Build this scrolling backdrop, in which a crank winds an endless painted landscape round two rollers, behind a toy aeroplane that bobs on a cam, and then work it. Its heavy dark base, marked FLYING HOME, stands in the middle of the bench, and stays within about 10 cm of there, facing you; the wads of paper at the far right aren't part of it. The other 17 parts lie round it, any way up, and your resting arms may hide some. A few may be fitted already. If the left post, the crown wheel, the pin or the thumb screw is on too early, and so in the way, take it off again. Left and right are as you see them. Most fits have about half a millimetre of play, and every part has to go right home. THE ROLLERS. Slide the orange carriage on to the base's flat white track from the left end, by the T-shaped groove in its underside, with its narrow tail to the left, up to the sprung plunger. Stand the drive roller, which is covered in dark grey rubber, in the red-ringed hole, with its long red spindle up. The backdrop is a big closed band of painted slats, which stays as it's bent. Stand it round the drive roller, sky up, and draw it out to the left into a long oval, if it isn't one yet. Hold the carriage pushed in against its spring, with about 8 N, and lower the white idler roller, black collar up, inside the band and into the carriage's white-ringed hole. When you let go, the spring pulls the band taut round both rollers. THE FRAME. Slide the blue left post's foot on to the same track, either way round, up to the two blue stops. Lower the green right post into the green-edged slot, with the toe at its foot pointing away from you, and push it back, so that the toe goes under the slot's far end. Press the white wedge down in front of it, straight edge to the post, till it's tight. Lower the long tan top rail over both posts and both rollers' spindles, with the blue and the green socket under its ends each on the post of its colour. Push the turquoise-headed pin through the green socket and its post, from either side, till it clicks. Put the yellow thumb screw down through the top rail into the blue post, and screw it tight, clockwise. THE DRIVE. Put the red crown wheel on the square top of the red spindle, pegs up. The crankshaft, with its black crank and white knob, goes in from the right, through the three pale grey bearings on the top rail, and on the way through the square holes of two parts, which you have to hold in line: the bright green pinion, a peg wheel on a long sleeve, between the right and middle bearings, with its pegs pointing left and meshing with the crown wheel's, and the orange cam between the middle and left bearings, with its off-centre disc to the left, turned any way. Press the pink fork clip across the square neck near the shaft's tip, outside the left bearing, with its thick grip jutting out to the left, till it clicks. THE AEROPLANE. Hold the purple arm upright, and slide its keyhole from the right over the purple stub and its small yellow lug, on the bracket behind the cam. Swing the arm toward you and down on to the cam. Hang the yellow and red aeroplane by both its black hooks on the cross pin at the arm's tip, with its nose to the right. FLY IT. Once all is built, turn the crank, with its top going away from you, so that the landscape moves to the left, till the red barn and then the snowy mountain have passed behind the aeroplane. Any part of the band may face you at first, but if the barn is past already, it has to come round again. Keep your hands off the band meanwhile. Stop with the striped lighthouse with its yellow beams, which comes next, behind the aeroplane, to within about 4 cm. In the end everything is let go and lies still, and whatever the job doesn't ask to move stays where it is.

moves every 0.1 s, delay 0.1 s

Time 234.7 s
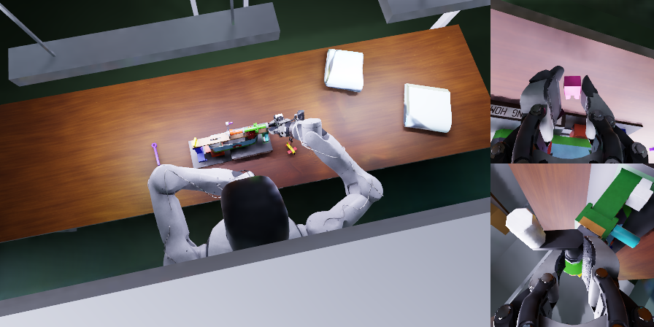C577 R528810368442571539518558421018e618780287 L496842301504600509414508450017e425745287

R499500500487500497490e492481519 L489458533497487472490e441491465
R498500500493499498490e499480513 L488463532496488473490e454491466
L486464534497489474490
L485467536497487474490
L485470534496487474490
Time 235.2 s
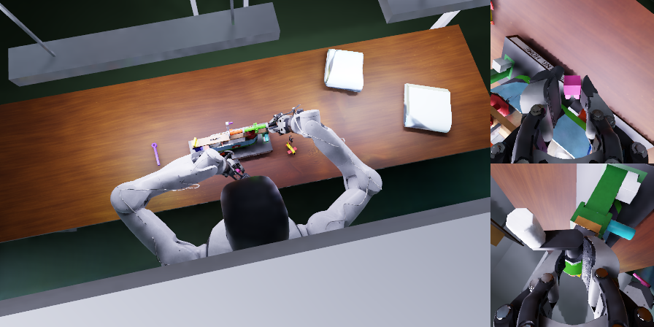C577 R528810368445578530520547414018e616774293 L492821317551586507439542432017e398743271

Re504488501 L486471534495488473490e483507480
Re505486501 L486473535496488474490e488509485
L484477534496487475490
L486478533495487473490
L485480533495488473490
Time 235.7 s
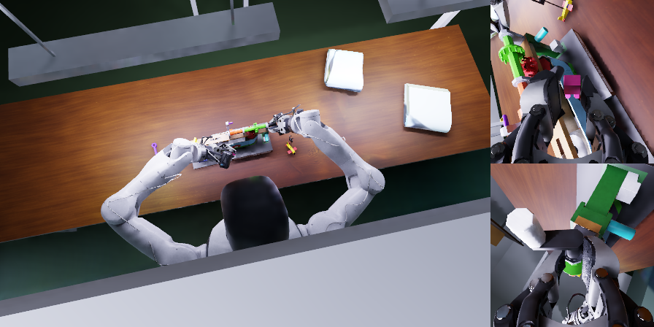C577 R528810368445578530520547414018e617771293 L487805334584552517481557420017e390749262

Re503490501 L485482533495488474490
Re503488501 L486489531495489476490
L489495528496490477490
L494500516497494487490e505521501
L498503504499498497490e502511499
